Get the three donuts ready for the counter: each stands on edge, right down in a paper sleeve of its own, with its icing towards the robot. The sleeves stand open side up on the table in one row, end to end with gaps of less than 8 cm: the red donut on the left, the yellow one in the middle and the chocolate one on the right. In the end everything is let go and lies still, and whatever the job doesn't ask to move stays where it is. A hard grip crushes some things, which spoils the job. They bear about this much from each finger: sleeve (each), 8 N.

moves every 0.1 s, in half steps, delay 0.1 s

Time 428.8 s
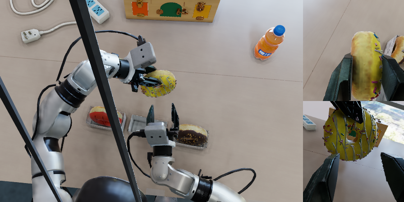C573 R513694304501503600597475500052e553690237 L509688319578562504520481404030e445665285

R567496512499496504500 L492514452510520506490
R567498514 L490514451509520504490
R568498516e524478463 L492508444509522504490
R573500519 L489504441511524503490
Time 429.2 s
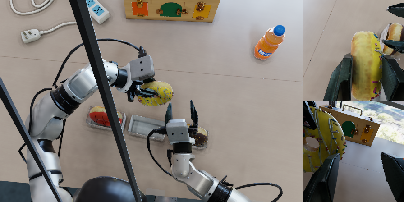C573 R525694306499503600597477502052e559684231 L506691311576564498509486401030e440667283

R575496518 L490504443511524503490
R577494518 L489504447511524503490
R574496516 L492502452511524503490
R574498516 L492502459509522504490
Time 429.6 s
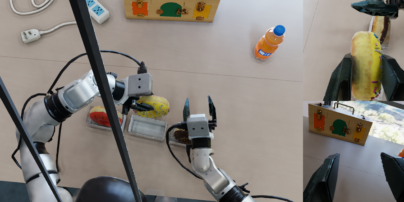C573 R537693309499503600597477502052e561681226 L504691302574566491495493400030e435667282

R550498512 L493504473507514502490
R545498507 L491510482505510503490
R543498506 L492512485505510503490
R545498505 L494510485505510505490
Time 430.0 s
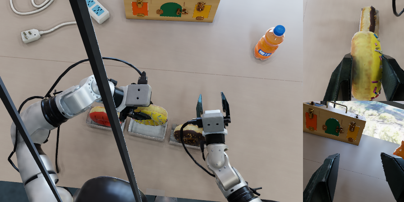C573 R545693311498503600597477502052e562679225 L503692296573567486486496401029e433667281

R538498505 L493510489505508505490
R533500502 L494510491505506503490
R531500500 L495508495505504503490
R529498501 L495508495
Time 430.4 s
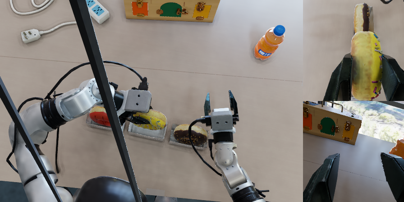C573 R549693312498503600597478503052e563678225 L503693294571568485481497402029e432667281

R529498501 L493508498503502503490
R529498501 L493508498503504503490
R525496502 L496508499
R519498501 L496508501
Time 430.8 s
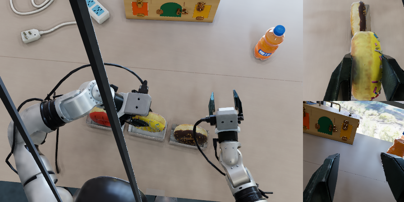C573 R552693313498503600597478503052e563678225 L502693293570569483478499402029e432667280

R514498499 L497506503
R512496499 L497504505
R510496500 L497504505
R510496500 L495504505
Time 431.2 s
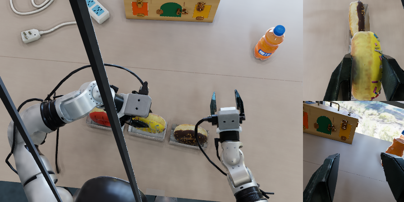C573 R553693313499503600597478502052e563678225 L502693292570569483478499403029e432667280

R508498498 L497504505
R504498499 L499504502
L500502502
hold
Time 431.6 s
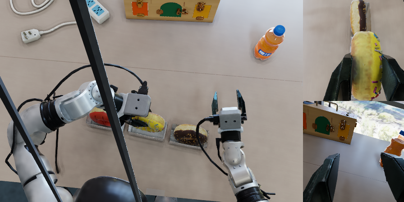C573 R553693313499503600597478502052e563677224 L502694293570570484478499402029e432668280

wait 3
L502518501
L506534500
L506552500
L505560503
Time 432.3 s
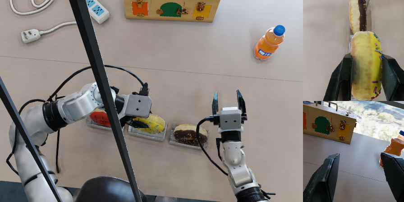C573 R554693313499503600597478501052e563677224 L502700293569570483479498402029e432670280

L502556501
L502544501
L502530501
L502520501
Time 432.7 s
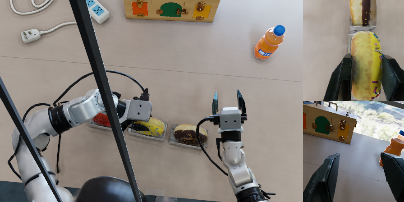C573 R554693313499503600597478501052e563677224 L502709293569570483479498402029e432675279

L502514500
L502512500
L502508500
hold
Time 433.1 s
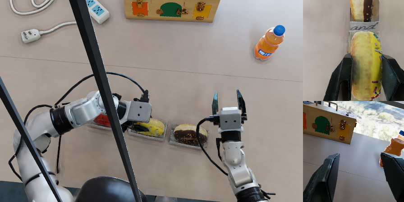C573 R553693313499503600597478501052e563677224 L502711293569570484479498402029e432676278

L502498500501500498527
L503498497501500498527
L503498497501500498521
L501496498
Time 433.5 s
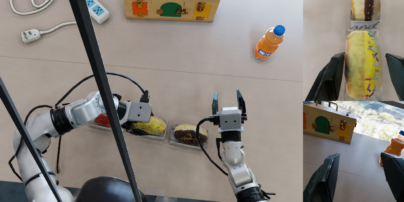C573 R553693313499503600597478501052e563677224 L502712293570570484479499402053e432677278

hold
hold
hold
L481480505
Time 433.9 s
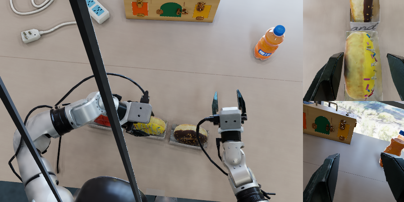C573 R554693313499503600597478501052e563677224 L503711293570570485479500402055e430676278

L461460508
L442436508499502494500
L438420507497504486500
L439406505494502475500
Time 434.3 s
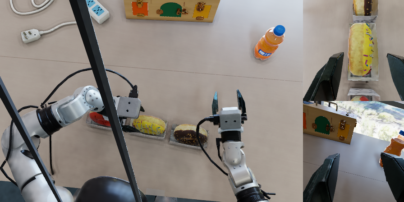C573 R554693313499503600597478501052e563677224 L493702296571569485480500402055e425671275

L444398500491502465500
L469428500495502472500
L492462500498502484500
L502488500499502494500
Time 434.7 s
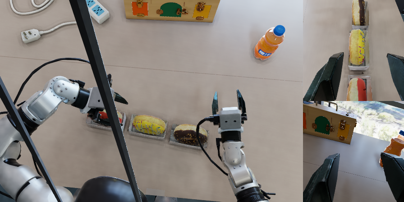C573 R554693313499503600597478501052e563677224 L486690296580557483479500402055e418667270

hold
hold
hold
hold
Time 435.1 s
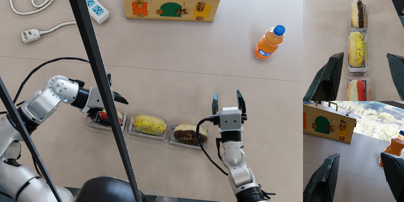C573 R554693313499503600597478501052e563677224 L486690296580557482479500402055e418667270

hold
hold
hold
hold
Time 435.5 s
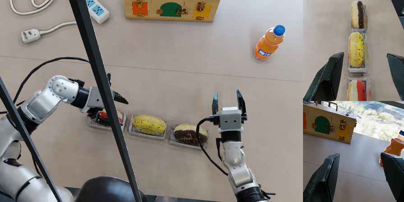C573 R554693313499503600597478501052e563677224 L486689296581556482479499402055e418667270

hold
hold
hold
hold
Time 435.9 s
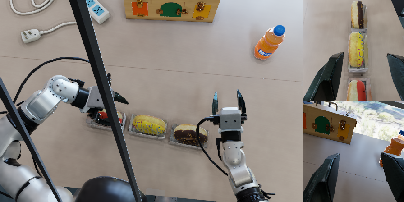C573 R554693313499503600597478501052e563677224 L486689296581556482479499402055e418667270

hold
hold
hold
hold
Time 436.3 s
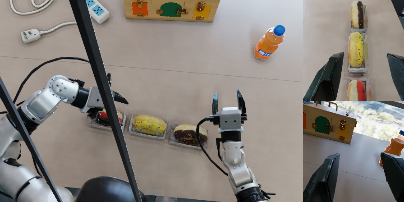C573 R554693313499503600597478501052e563677224 L486689296581556482479499402055e418667270

done
